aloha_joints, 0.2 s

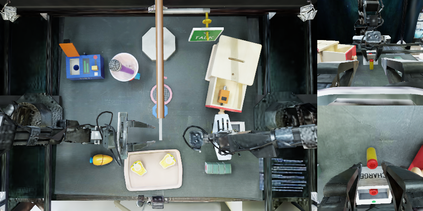R joints 12 -5 45 0 51 11, -57 -222 50, 0 -2 -100, 100 4 0, 30. L joints -12 12 55 -14 -68 7, -49 20 157, -1 -100 -1, -100 1 -1, 37. Camera 19 -3 861, 4 0 -100, 0 -100 0
[-0.216, 0.211, 0.964, -0.236, -1.180, 0.119, 0.61, 0.207, -0.091, 0.782, 0.007, 0.885, 0.184, 0.50]

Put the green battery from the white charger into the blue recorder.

[-0.216, 0.211, 0.964, -0.236, -1.180, 0.119, 0.63, 0.204, -0.103, 0.777, 0.009, 0.897, 0.180, 0.52]
